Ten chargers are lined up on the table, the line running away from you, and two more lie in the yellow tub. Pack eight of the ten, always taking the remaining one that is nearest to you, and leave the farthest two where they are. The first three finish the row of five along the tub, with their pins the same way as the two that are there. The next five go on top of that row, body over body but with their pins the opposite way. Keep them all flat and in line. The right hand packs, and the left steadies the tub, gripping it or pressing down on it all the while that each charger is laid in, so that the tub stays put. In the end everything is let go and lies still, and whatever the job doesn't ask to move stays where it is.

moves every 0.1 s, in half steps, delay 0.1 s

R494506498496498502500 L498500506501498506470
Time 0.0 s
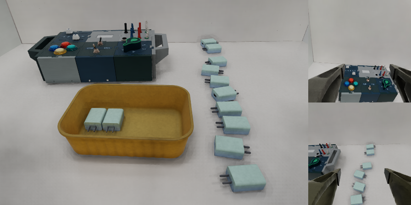C537 R559501352484536592598516511068 L430474339510514599598484492069

R485512497493496503500 L494500513504498512470
R477518494489494505500 L494502523507498522482
R473522493485492507500 L494502530508498527500
R467526491481492509500 L502506536509502536500
R462526488480492511500 L510510539510506541500
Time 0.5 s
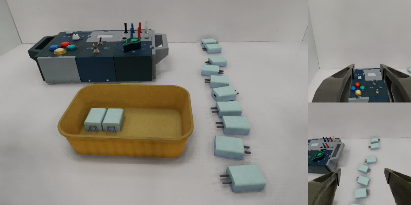C537 R554506350478543587597519515068 L430474344508510599600499492039

R456528486477490508500 L525518537510514541500
R454528485474490509500 L537522534507520539500
R452528481475488507500 L550530526502528538500
R453528479474490506500 L557538520501532537500
R454528475474490506500 L558548511498536538500
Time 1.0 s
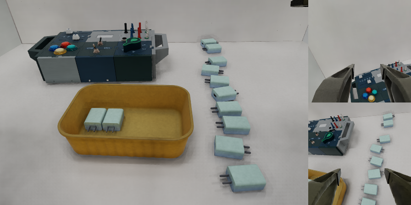C537 R545515345469558576595528517068 L436478350516508598595526482039

R455528473473490503500 L563554505496538537500
R459528471473492500500 L557562499493538534500
R460530470473492500500 L559566493489538529500
R463530466474492499500 L554568486486536524500
R465528466472494498500 L548570480484534523500
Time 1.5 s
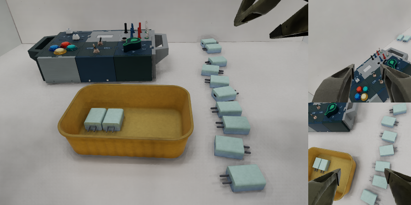C537 R537526336465574558593532516068 L450490351540519590577546456039

R475514480482498497500 L533550484490524515500
R478514479483498496500 L531550480488524514500
R478518472482498495500 L534558473485528514500
R481512479485498497500 L526546477488522511500
R481514475485498494500 L524550473486522510500
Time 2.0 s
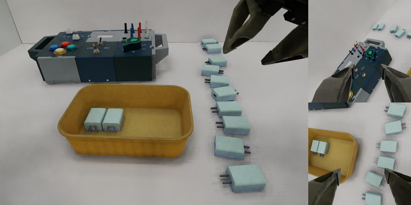C537 R532534328467584542594531513068 L458502346554534577559550437039

R481520472483498493500 L526558467482526512500
R483514476487498494500 L521548471484522508500
R486516475486498492500 L517548465484522508500
R486520471484500488500 L517556458480524511500
R488516475487500491500 L513546465484520508500
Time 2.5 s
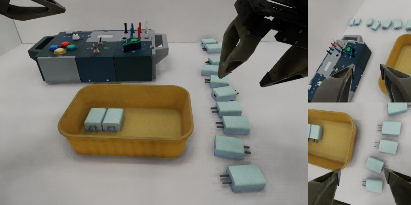C537 R530541319474592528597524509068 L464515339565548559539546420039

R490518473488498489500 L512548459483522507500
R492524470486500485500 L512552452480524508500
R493518475489500488500 L508542461483518507500
R496522475490500486500 L507542456483520507500
R498530472490502483500 L506548446480526508500
